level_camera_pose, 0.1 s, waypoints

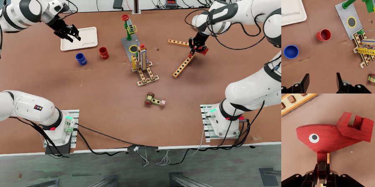R 364 923 712, -19 96 -19, 76 2 -65, 19. L -393 730 660, 37 93 3, 92 -36 -12, 57. Camera 1030, -1 92 39, 100 1 0
R591731428481596481576502435019 L402682415537593503592464488057

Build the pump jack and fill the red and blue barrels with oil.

R593734432484597480577500436000 L402682415536593502593464488058
